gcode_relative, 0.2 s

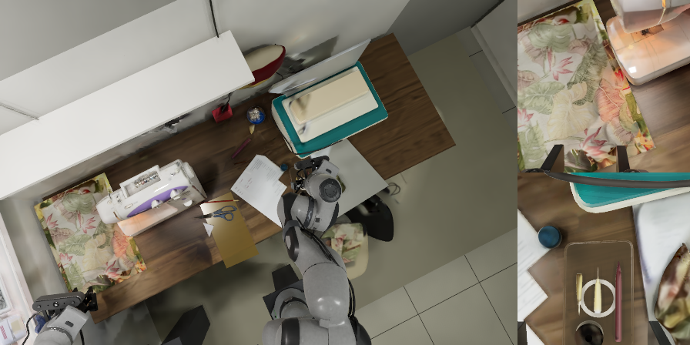R 448 -567 159, 18 -4 -98, -21 -98 0, 88. L 415 279 373, 40 -3 -91, -34 -93 -12, 42. Camera 422 -338 1489, 10 -5 -99, -41 -91 0

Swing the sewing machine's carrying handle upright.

T1 G91 G1 X-7.2 Y-1.5 Z15.0 A0.0 B0.0 C0.0 S87.9
T2 G91 G1 X13.6 Y-13.4 Z-1.2 A1.5 B0.1 C-3.6 S42.3
